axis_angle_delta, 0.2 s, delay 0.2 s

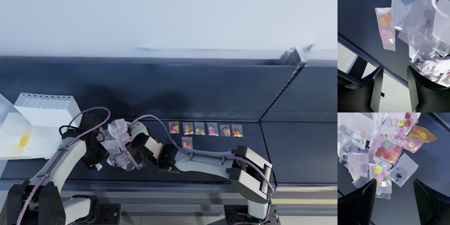R 246 137 90, 58 52 -62, 67 -74 1, 60. L 189 307 62, 12 17 -98, 71 -70 -3, 39. Camera -83 35 898, 53 -1 -85, 1 -100 2

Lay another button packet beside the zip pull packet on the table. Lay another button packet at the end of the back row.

right position: -0.6 2.3 -1.8; rotation: -0.96 -0.02 0.27 2.8; gripper: 6.0
left position: 0.3 1.4 -0.2; rotation: -0.73 -0.45 0.51 2.1; gripper: 3.9
